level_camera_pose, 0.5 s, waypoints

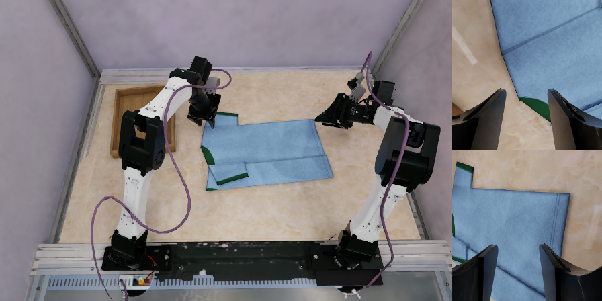R 313 858 621, -65 51 56, 70 68 19, 44. L -89 881 629, 22 95 23, 94 -14 -32, 44. Camera 949, -2 86 50, 100 2 0
R578714405435551556570568519044 L478720407522595523594486468044

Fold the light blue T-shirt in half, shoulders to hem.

R570716408431559541570544556045 L492717410549584523568480429045
